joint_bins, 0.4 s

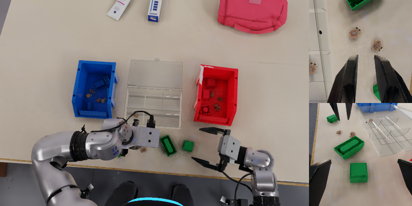R joints -7 -48 -1 -6 28 4 74, 224 -111 67, 18 93 -31, 98 -18 2, 82. L joints -65 50 -54 -39 -18 82 -53, 211 65 46, 3 -31 -95, -100 -3 -2, 20. Camera 112 6 767, 30 4 -95, 13 -99 0

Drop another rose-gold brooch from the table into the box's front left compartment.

128 128 128 128 128 128 128 255 141 124 134 121 128 135 135 65
